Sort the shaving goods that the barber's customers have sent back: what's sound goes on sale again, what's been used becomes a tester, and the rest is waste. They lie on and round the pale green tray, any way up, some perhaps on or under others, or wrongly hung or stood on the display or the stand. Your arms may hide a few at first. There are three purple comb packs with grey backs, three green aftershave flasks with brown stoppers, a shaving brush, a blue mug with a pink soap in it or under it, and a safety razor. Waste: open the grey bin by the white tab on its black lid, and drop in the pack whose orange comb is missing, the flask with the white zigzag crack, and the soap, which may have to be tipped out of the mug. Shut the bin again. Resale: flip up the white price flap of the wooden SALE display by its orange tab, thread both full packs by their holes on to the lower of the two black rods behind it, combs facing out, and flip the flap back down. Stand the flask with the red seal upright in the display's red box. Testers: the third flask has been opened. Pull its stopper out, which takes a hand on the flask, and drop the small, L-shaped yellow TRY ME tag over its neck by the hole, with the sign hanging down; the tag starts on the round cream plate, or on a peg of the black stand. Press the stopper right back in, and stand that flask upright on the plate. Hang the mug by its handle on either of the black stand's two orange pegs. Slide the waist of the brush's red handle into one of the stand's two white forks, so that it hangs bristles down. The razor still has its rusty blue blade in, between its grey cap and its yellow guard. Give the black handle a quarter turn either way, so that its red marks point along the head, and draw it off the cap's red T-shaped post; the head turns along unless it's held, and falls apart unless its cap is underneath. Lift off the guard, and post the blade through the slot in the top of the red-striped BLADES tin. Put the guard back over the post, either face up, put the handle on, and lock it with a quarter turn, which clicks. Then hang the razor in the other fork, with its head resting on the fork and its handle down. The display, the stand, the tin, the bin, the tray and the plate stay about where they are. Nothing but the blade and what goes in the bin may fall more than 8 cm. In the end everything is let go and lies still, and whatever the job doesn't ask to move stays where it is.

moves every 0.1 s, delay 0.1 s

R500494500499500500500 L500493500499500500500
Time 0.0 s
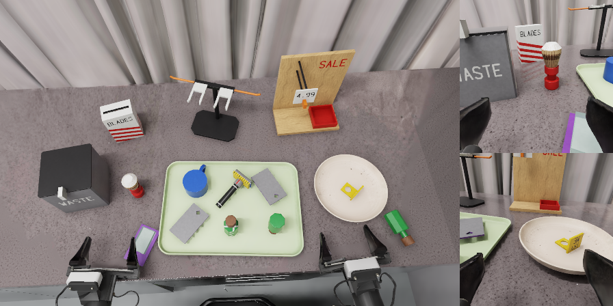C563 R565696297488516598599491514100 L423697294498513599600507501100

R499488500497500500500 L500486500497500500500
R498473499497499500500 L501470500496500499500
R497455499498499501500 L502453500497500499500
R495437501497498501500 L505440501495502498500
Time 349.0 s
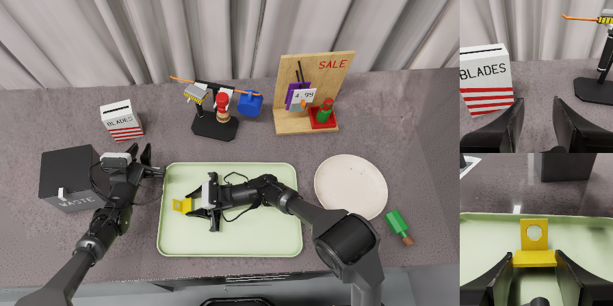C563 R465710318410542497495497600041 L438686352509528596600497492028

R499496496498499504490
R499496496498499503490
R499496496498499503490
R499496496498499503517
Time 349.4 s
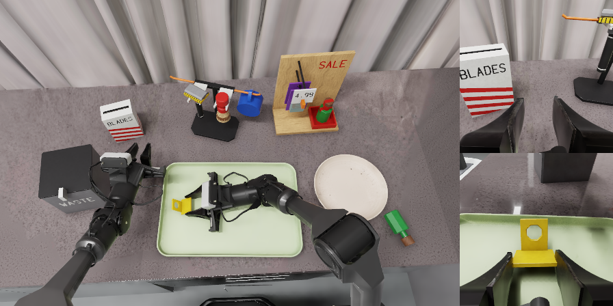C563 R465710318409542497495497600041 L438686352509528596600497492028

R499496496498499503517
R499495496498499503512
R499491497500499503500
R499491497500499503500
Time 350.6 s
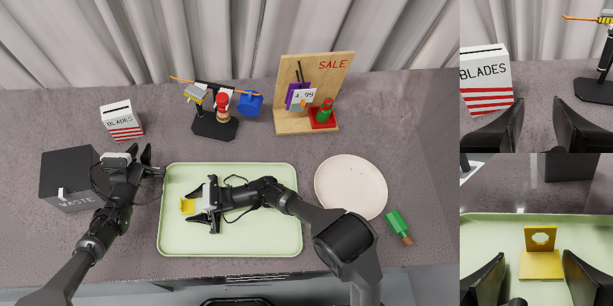C563 R465710317409541495494500600057 L438687352509528596600497492028

R500497501
R500498501
hold
hold
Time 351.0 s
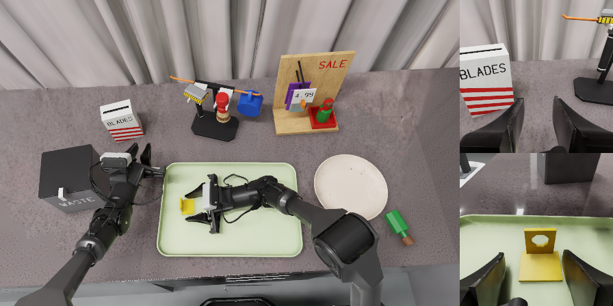C563 R465710317409540495494499600057 L438687352509528596600497492028

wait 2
R512496499
R523492497499499500500
R534487500498502501500
R540487503496504501500
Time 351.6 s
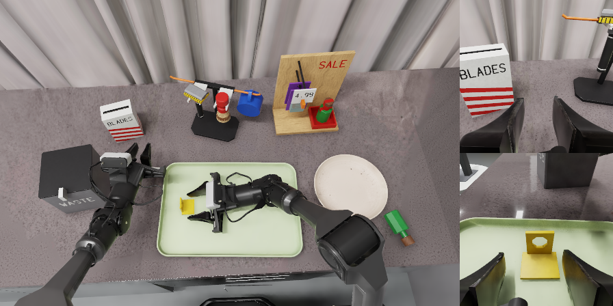C563 R468706317408539495494499600057 L438687352509528596600497492028

R542487503492510502500
R543487502488515503500
R530494500490512502500
R526495501488513504500
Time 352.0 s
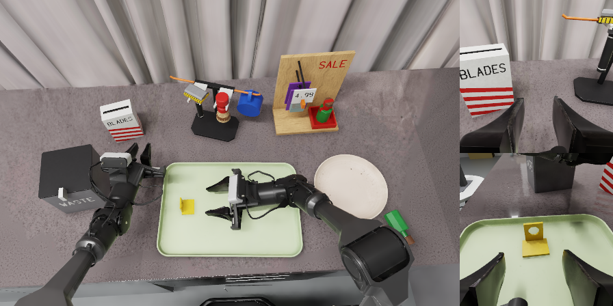C563 R481699318407536502504504600057 L438687352509528596600497492028

R526496501486515506500
R529496501484519507490
R529497501483520508490
R529499502483521508495
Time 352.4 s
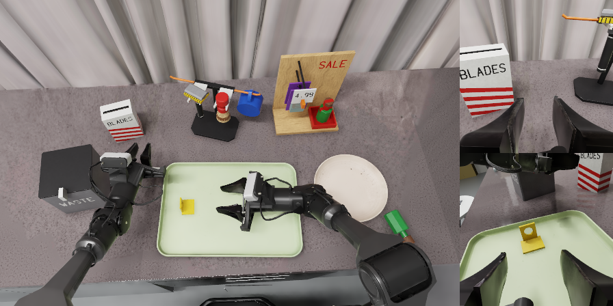C563 R489695318406530514520517597051 L438687352509528596600497492028

R529503503483521508500
R529506503483521507500
R529507503482521507500
R529508503482520508500
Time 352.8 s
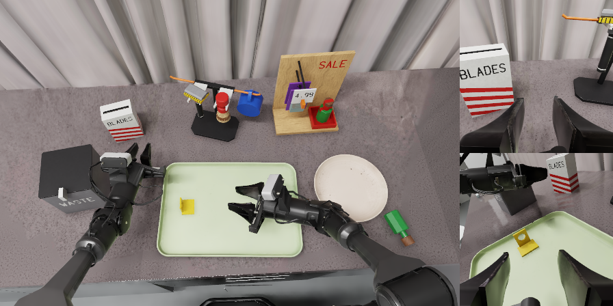C563 R498691318408525531538534586048 L438687352509528596600497492028

R528509503482520508500
R528510502482520508500
R528511501482520508500
R528512501482520508500
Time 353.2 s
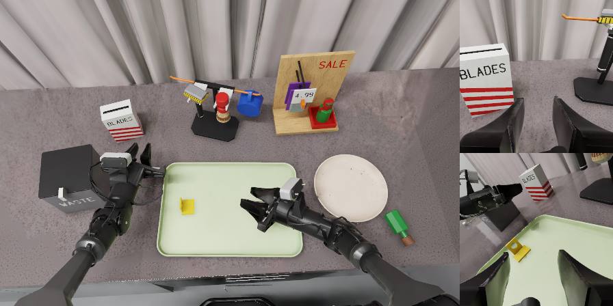C563 R507689318415522547551551569048 L438687352509528596600497492029

R528514501482519508500
R528514500483519508500
R527515499483518508500
R527516499483518508500
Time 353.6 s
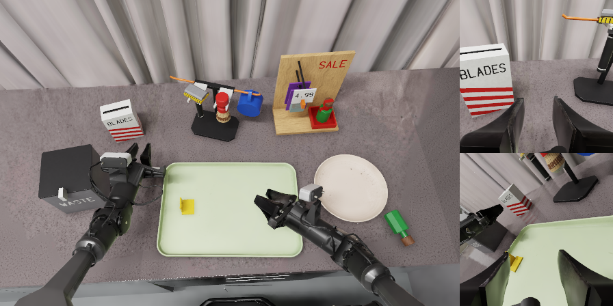C563 R517689318426521563559566547048 L438687352509528596600497492029

R526517499482517508500
R526517498482517508500
R525517498483517508500
R525518497483516508500
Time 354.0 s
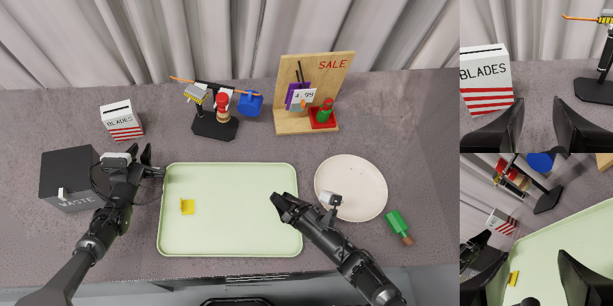C563 R526689318438524575557579522048 L438687352509528596600497492029

R526518498483516507500
R526518497483515507500
R525519497483515507500
R525519497483515507500
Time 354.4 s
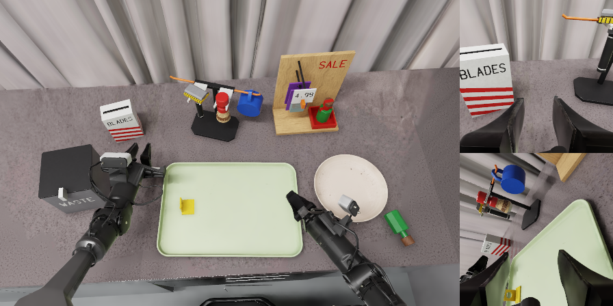C563 R537689316453529583546588496048 L438687352509528596600497492029

R526519497483515506500
R527517498484515506500
R527514499485515506500
R527512499485516506500
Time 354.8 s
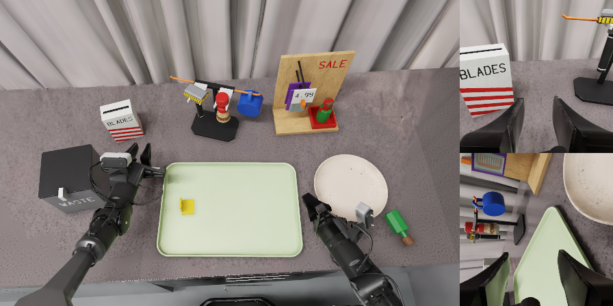C563 R545691314464536586533591476048 L438687352509528596600497492029

R528512499485515505500
R528512499485516505500
R529513499485516505500
R529513498485516505500
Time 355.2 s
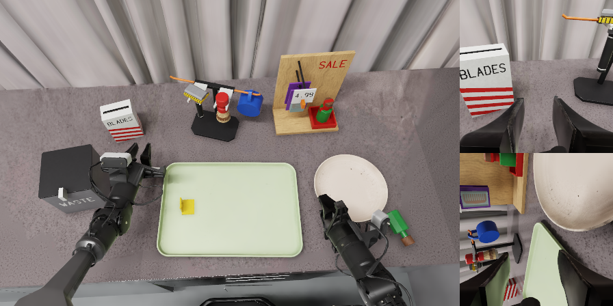C563 R554691312475544586513590458048 L438687352509528596600497492029

R529513498484516505500
R529513497484515504500
R530513497484515504500
R530515496484515505500
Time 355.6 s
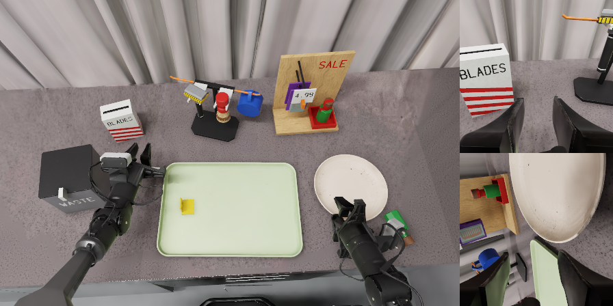C563 R562692310486552584491584446048 L438687352509528596600497492029

R530516496483515505500
R530517495483516506500
R531517493482516506500
R532518492482516507500
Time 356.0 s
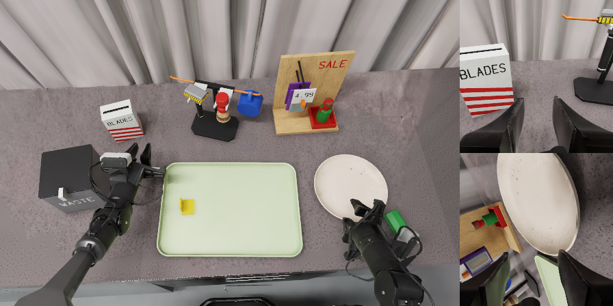C563 R570691308494559580472576442048 L438687352509528596600497492029

R532520491481517509500
R532522490480516510500
R533523489480516511500
R534523487480516512500
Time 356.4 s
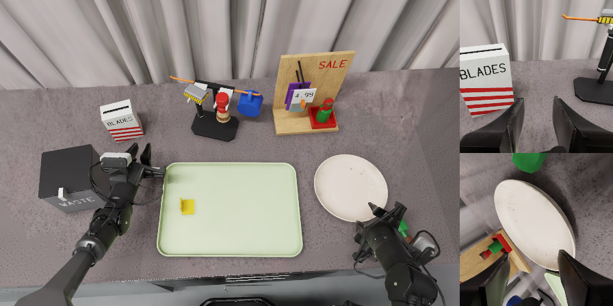C563 R578691305503567574452566442048 L438687352509528596600497492029

R533524486480516514500
R533524484480516515500
R533525482480516516500
R533525480480516518500
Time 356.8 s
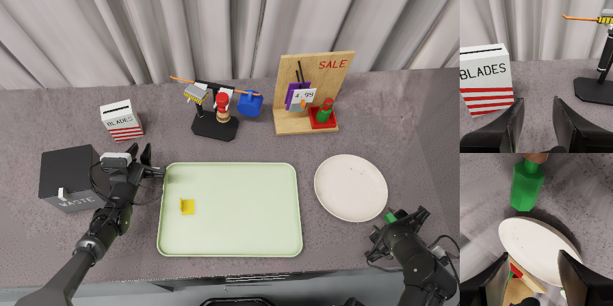C563 R588692302509576564433552447048 L438687352509528596600497492029

R533525478481516520500
R530525477482515520500
R525524477484513520500
R519523479485510518500
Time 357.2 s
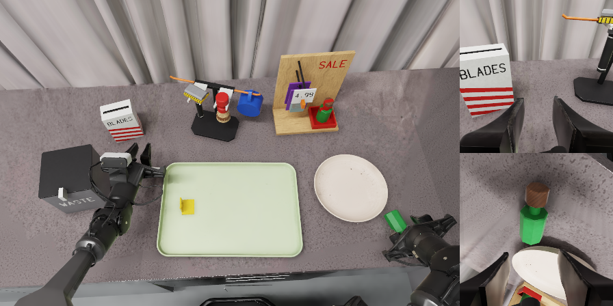C563 R600693297510584554417537457048 L438687352509528596600497492029

R515523482487508517500
R511522484488506515500
R509522484489504514500
R506522485489503513500
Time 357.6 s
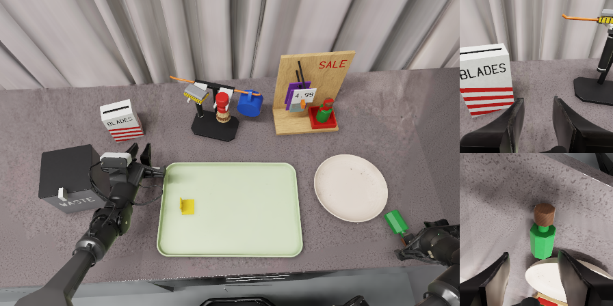C563 R606694295508587549410528466048 L438687352509528596600497492029

R505522485489502513500
R503521486490502513500
R503521485490502513500
R502521485490501513500
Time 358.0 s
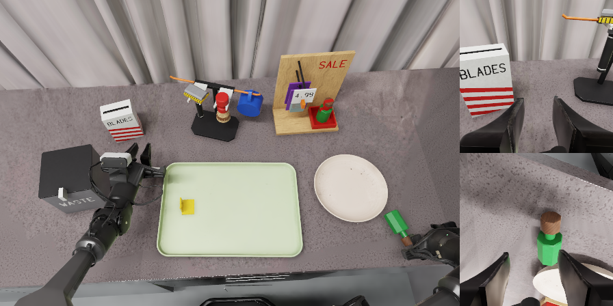C563 R609695294507588547408524470048 L438687352509528596600497492029

R499520487490500512500
R496520488490499511500
R494520488491498511500
R493521489491498511500
